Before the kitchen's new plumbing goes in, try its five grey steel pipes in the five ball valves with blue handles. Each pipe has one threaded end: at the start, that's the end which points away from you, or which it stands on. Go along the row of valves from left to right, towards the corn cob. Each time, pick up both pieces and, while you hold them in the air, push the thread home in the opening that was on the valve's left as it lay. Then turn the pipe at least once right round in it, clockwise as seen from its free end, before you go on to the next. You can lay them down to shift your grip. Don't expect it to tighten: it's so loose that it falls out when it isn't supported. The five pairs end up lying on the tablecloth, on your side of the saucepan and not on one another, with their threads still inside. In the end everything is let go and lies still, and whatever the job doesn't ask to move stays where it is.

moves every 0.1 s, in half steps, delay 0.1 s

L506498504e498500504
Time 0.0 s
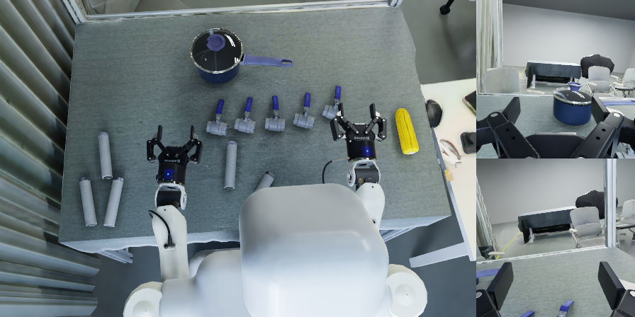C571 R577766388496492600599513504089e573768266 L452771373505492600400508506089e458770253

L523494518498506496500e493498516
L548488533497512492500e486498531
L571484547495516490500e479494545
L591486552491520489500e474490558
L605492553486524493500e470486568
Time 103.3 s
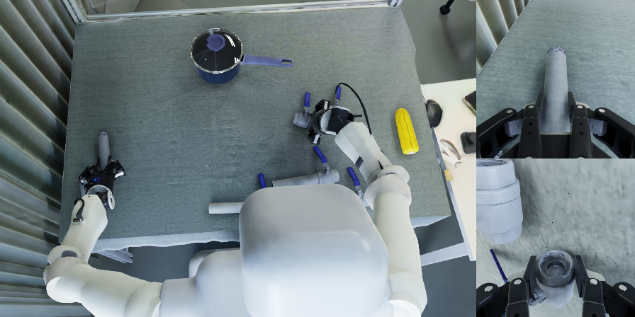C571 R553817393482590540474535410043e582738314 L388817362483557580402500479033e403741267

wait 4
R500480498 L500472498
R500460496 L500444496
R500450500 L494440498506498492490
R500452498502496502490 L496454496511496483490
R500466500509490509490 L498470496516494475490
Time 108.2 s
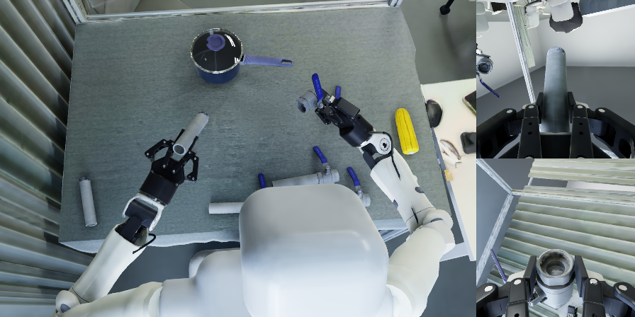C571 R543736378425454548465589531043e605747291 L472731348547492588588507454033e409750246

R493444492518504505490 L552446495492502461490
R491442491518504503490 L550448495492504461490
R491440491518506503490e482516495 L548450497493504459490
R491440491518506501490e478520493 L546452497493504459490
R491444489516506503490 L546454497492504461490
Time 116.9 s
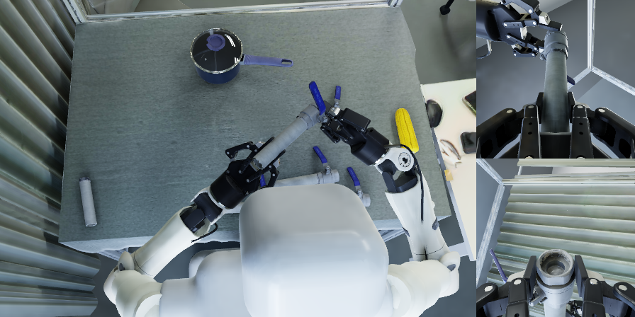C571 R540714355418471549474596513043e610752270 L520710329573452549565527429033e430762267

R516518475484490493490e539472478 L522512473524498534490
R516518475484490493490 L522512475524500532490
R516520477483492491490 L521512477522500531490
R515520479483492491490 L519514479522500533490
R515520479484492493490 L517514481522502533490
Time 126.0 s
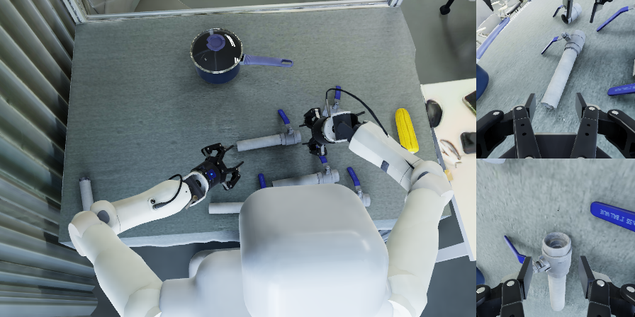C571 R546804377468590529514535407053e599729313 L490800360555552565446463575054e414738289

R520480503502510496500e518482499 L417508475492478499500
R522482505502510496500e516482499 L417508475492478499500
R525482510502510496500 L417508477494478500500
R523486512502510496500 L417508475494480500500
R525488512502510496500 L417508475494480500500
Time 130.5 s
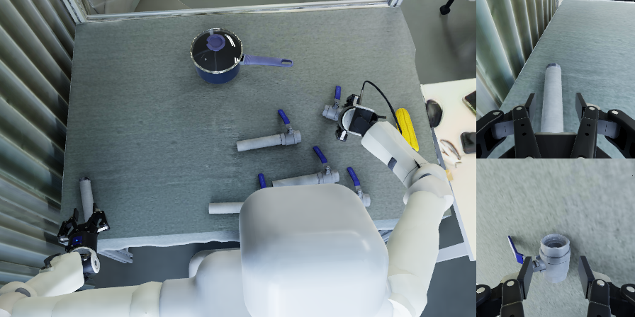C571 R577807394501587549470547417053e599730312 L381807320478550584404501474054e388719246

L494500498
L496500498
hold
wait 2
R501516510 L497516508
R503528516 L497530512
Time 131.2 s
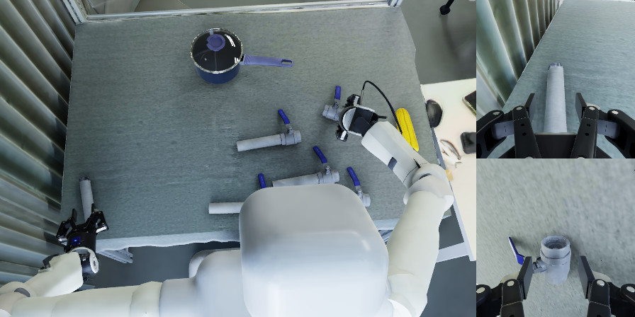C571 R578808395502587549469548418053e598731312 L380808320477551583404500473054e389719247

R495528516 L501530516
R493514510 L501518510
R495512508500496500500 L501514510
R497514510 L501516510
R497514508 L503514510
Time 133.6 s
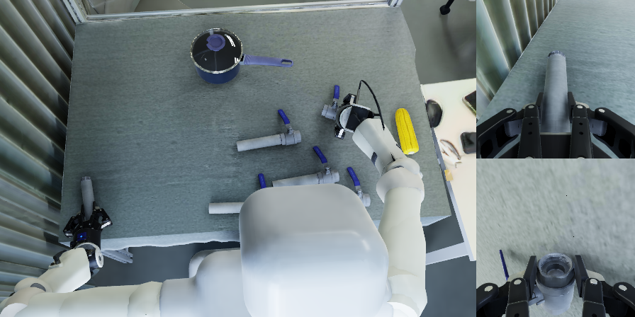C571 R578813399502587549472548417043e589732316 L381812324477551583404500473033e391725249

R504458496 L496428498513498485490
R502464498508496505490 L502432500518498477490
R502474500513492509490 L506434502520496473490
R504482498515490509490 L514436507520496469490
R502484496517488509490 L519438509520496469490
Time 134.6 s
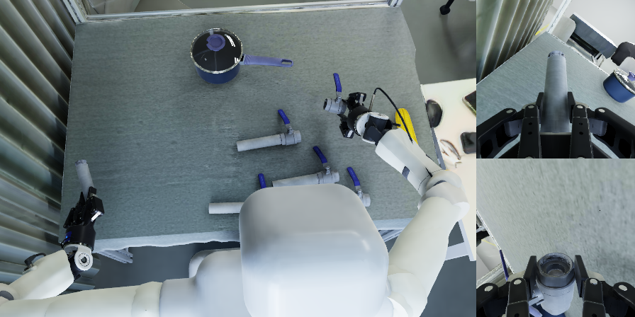C571 R576799398480571568479565427043e608729306 L394782328495529596422559479033e385707245

R500478494520488507490 L545448519514500467490
R496476494520488507490 L549450519514502469490
R496474494519490509490 L549450519514502469490
R496472494519490509490 L551450521514502469490
R496472494520490507490 L553452523514504469490
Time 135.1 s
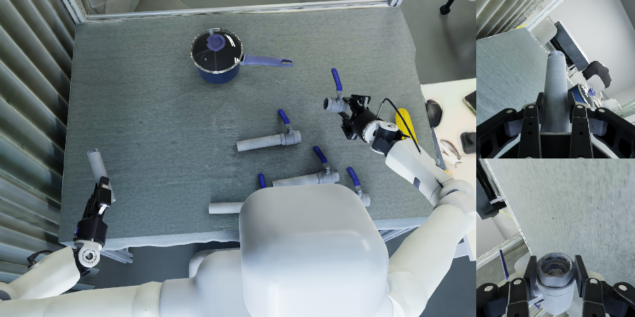C571 R574792397467555577481576437043e613729301 L408771332504518598443581487033e385706245

R497472492520490507490 L555454522512504467490
R495470492520488507490 L555456522510504467490
R495468492522490507490 L557456522510506469490
R492466494521490509490 L559454522510506469490
R493466490522490507490 L559456520508506466490
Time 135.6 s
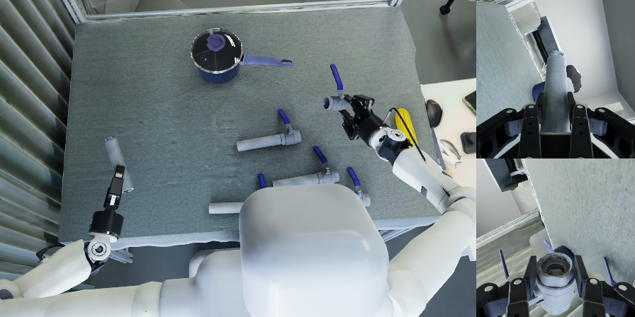C571 R572784395455537581482585451043e617729297 L423761337512508599469595496033e386709246

R495464492522492507490 L559456520508506466490
R491464489522490507490 L559456520508506466490
R489462489522490507490 L561456518508508466490
R491460489522492507490 L561456518508508466490
R491458489522492505490 L559456518506508464490
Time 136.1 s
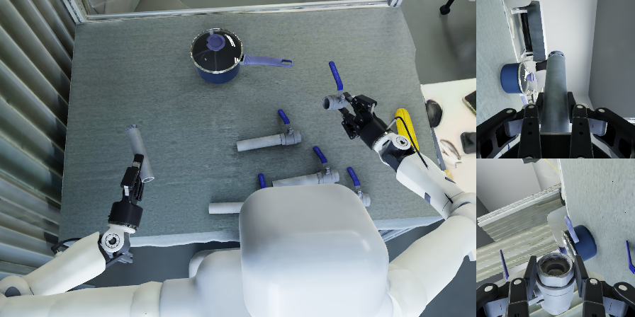C571 R569774393446517582480592467043e618730294 L438752341518499598499600501033e388716248

R489458489522492505490 L561456516506510464490e516544501
R489458489522494507490 L561456514506510464490e518550499
R487458489522494507490 L559462510502510462490
R487458487522494505490 L561460510500512462490
R487458487522494505490 L559454512502512462490
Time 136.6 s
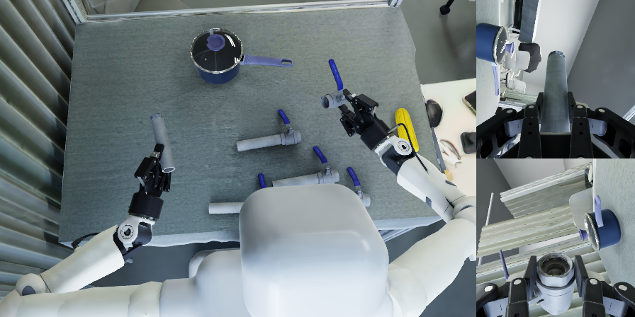C571 R565763390440498580477596485043e619730293 L455743344525490596533594501033e392728250

R487458489520494505490 L557454510502512462490e530554506
R487458489520496505490 L556456508502512462490e534558502
R487456487520496505490e497518486 L552462503500512462490
R485458487520496505490e495522484 L550464503498512462490
R487460487518498507490 L550458503498514462490
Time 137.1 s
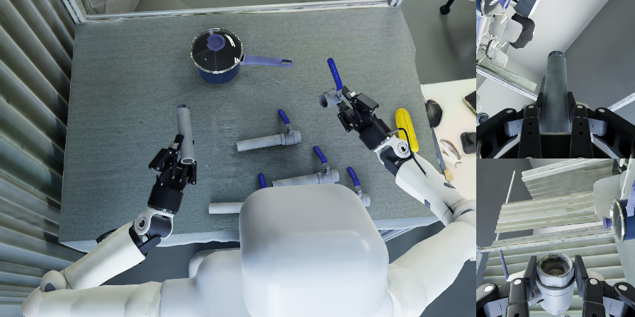C571 R561752387436482575474597501043e619732291 L469733346530482594563578494033e400740253

R485460487518496505490 L548460501496514462490e542550505
R485458489520496505490 L544460499496514464490e546552499
R485456489520498505490e489526487 L540466499496512462490
R483456487518498505490e487530483 L538468498496512462490
R487462487516500507490 L536466496494514464490
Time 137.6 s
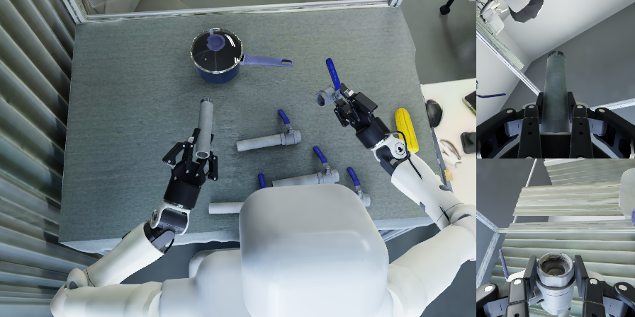C571 R557741384435468568471594517043e617736290 L481725346534476591584551482033e410751255

R485462487518498505490 L534464494494514464490
R485458487518498505490 L532466494494514464490e550538499
R483456487518500503490e485526491 L532468494492514463490e554540495
R483456489518500503490e479532489 L524474494490512463490
R485460487516500507490 L524474494490514463490
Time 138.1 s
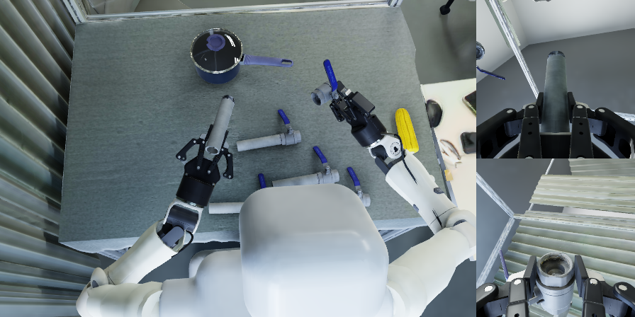C571 R552730380434456561469590531043e615740288 L489718345537472589592520467033e421758256

R485460487516500505490 L522474493490514463490
R485458487518502505490 L520474493490512465490e552528495
R483456487518502505490e474530494 L518474493490512465490e557528492
R483456487518502505490e468536492 L518478493488512463490
R485460487516502505490 L516480493488512465490
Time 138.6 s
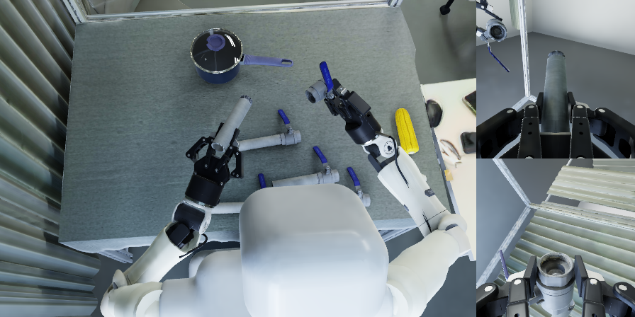C571 R547720377436445554467583545043e610745288 L495713343539470587588485456033e432764256

R483462487516502503490 L514480493488512465490
R483458485518504503490e470526498 L510482495486510465490
R483458485518504505490e462532496 L510484495486510465490e561518484
R483462485516504507490 L510484495486512465490e563516480
R481462485516504503490 L508486495484512463490
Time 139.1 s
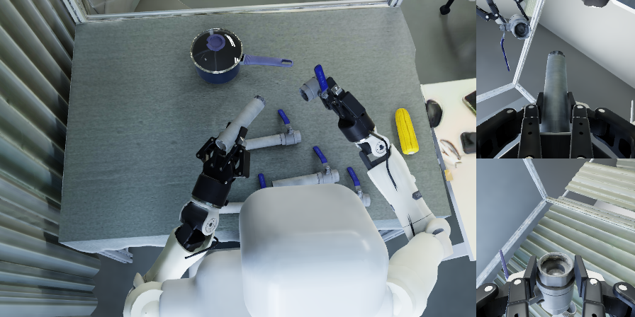C571 R542711373438437547467575557043e603750287 L498709342539470587573453451033e444768254

R481460485518506501490 L506488494484510465490
R479460483520508501490e456528499 L504490494484508465490
R477464482518508501490e446534495 L504490496486508467490
R481472485516508505490 L502492498488508471490
R489480487512506503490 L500494498491506479490
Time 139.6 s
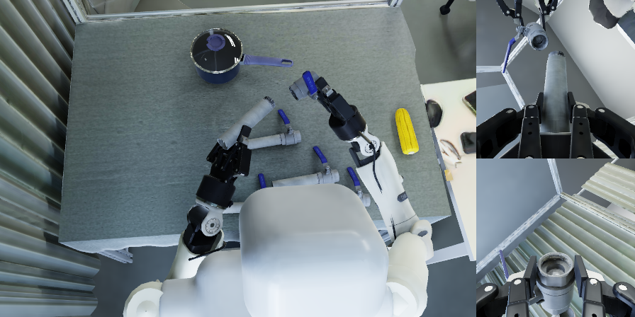C571 R536702369440431539472565571043e595755288 L500707342538472588551427454033e455770251

R496488494504504502490e484508497 L498494498497502490490e496500504
R496492494506506500490e478512493 L498494498495502488490
R496496494e484510495 L500494496499502492490e492500505
R495494492504504502490 L500494496497502488490
R496496496e490506495 L502496498497502492490e494500506
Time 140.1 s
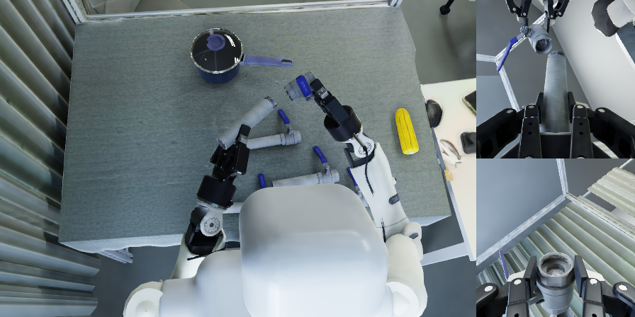C571 R534700367440429538476561575043e591757287 L499707342537473589542420458033e457770252

R496496496504502500490 L500494498497502490490
R496496494504504500490 L500492498497504490490
R498496496e482510495 L498494498499502492490e500500502
R496498496e478512493 L498496498497502490490
Re488506495 L500496498499502492490e496500502
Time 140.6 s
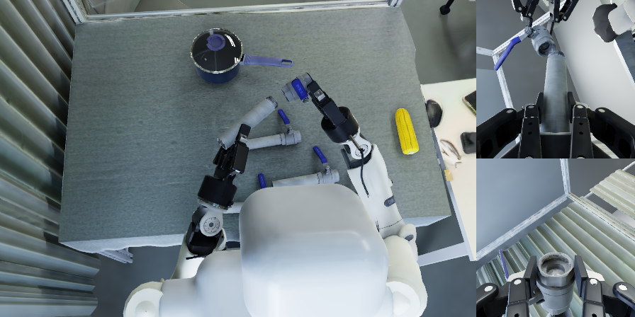C571 R532700366441429538477560577043e589758286 L500707342537474589534414461033e457770252

Re496502498 L498494498e483498509
R498500496 L500496498497502492490
R498500496e492504495 L500496498497502492490e504500502
R496500494 L498494498497502488490
R498498496e490504495 L498496498499502492490e500500500
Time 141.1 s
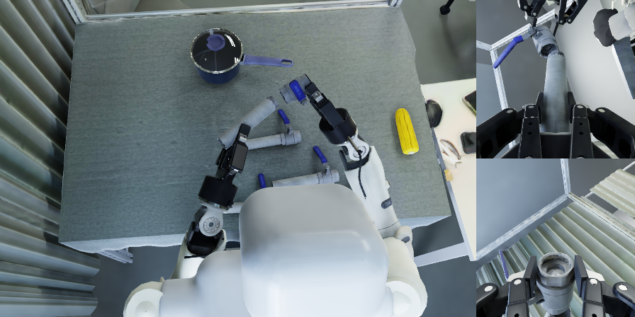C571 R531700365441429538477560577043e587759286 L500707342536474589526411463033e457770253

R498498498 L496496498499502492490
L498496498
L498494500
L498496498
L498496498
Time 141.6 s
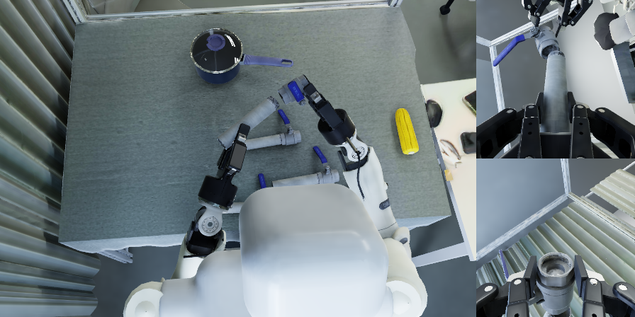C571 R531700364441429538477560577043e586760285 L499707342536474589523410464033e457770253

L498496498
hold
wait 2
Re500500500 Le490500507
R502498500502498498490 L512498505498500496490
Re502498504 L514496505e501498518
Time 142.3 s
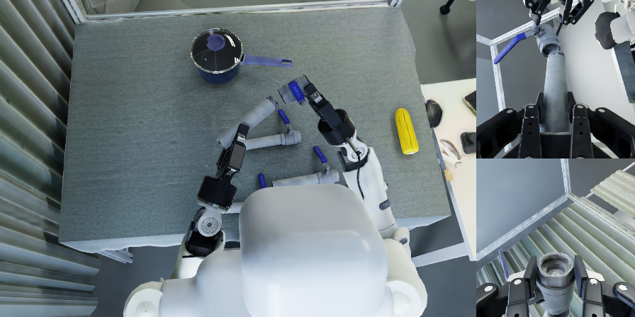C571 R531700364441428537476559577043e586760285 L500706342536473589522409464033e457770253

R502500502500498496490 L518494507498500496490
R502500502 L517494509
Re496500502 L512496505e505498514
L510496505
L510496503
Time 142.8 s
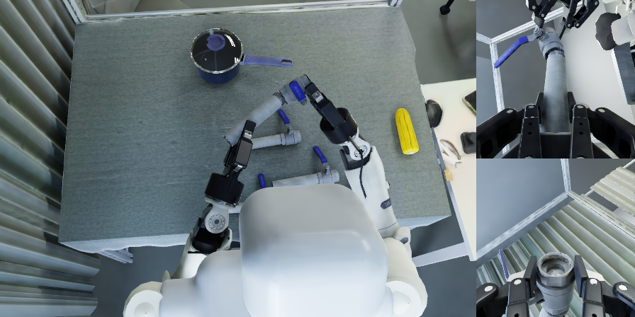C571 R531699365440429537477560577043e586760286 L503705343536473590521409465033e459769257

L510492501
R498502502498494502490 L510492501500502498490
R498504504496490506490e476506502 L510494501502504496490
R497506508491488509490e470508502 L508500506502504496490
R497508510487484513490 L507502510504504496490
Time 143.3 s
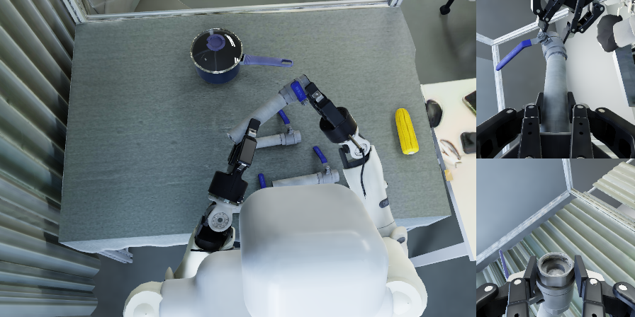C571 R531700365441428535470561573043e584760286 L505704344537472589518409463033e460769258

R497508508492490507490 L506504506
R496506506494492504490 L501506508500504498490
R494508506492488507490 L503506510502506496490
R494506504494490506490e470508500 L501506508
R494502500e472508498 L500504504
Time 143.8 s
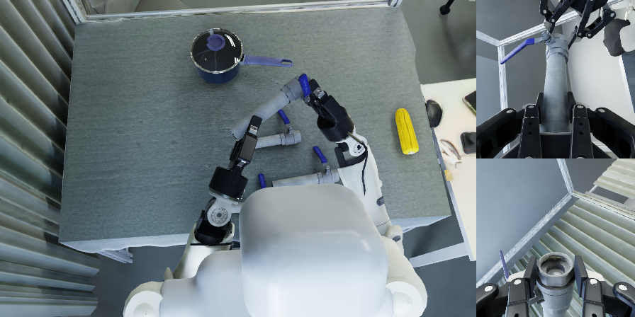C571 R531701367443426535459563565043e581761286 L506704346539468586515410460033e460769258

R494502498
R494502498 L502504502
R494502498 L502504502
R494502496
R496500496
R496500496
R494500496
R494500496
R496500496
R496500496
R496500496
R496500496
R494500496498500496490 L500502500508498506490
R496502496493500492490 L500502498515496513490
R496504496489500489490 L502504496519496517490e483500491
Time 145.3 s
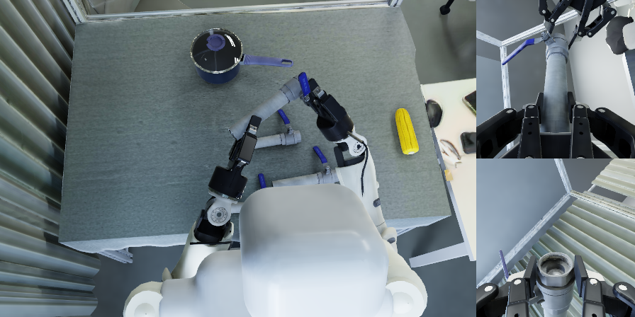C571 R531702367441429538460566563043e580761285 L505705346539465585519413456033e457769258

R498504496487500489490 L504504496523496519490e480500493
R500506494485500489490 L504508494525496522490
R503508492485500487490 L506508492528496526490
R505508492485500487490 L510508493528494528490
R505508492483500489490 L511506491528494528490
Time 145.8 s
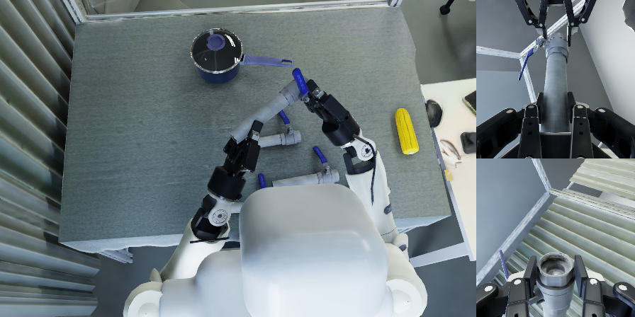C571 R531704367434441547468579553043e586761282 L507706344543454578539432438033e449769258

R507508490483498489490 L511506489528494526490
R507510488483498489490 L511506487528494528490
R507510486483498489490 L513508487526494528490
R507510486483496491490 L513506485526494528490
R509510487483496491490 L513506483526492528490
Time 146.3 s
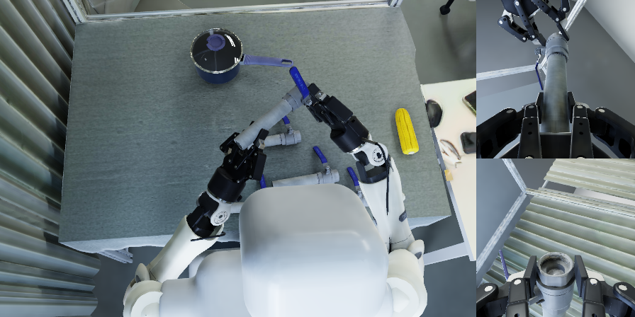C571 R533707364429457555475589538043e594759278 L510708340551447568557461427033e440766260

R507512484483496491490 L513508483526492530490
R507512484485496491490 L513508483524494530490
R507512484485494489490 L513508483524494530490
R507512482483494489490 L513508481526494530490
R507514480483494491490 L513510481526494530490
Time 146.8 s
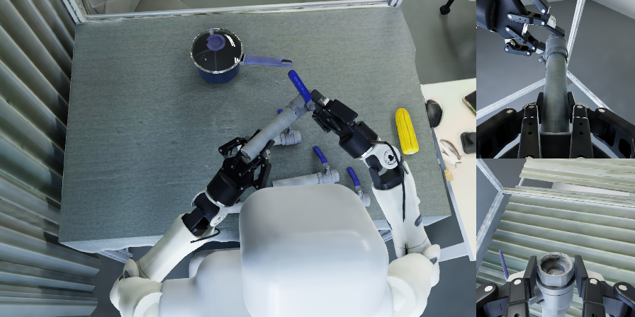C571 R535711361423473558483596522043e601756275 L513710335561447559568496427033e433764262

R507514480485496491490 L511510481524496532490
R505514480485494491490 L511510481522496531490
R503514480485494491490 L509510481524496532490
R503516482485494491490 L509512483524496532490
R503516482485494491490e530478496 L507512482524496532490
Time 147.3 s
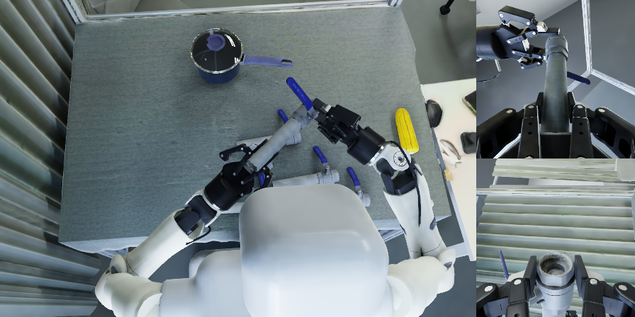C571 R536716357419489558491599506043e608753273 L517714330573455551567532433033e426760265

R501516480485494491490e530478496 L505512482522496531490
R501518482485494489490 L503516482522498531490
R499518482485494489490 L503516484524498532490
R497518484487496489490 L501516486524498532490
R497518484487496491490 L499516486524500532490
